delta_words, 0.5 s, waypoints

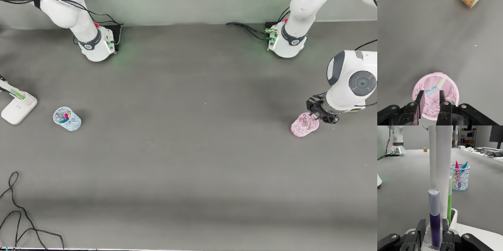R -937 963 559, 93 32 -20, -21 -1 -98, 26. L 504 908 368, 12 98 13, 70 1 -71, 23. Camera 1057, -3 94 34, 100 4 0

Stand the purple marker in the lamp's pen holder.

R left 14 up 10 away 4 tipaway 0 L right 0 tipaway 0
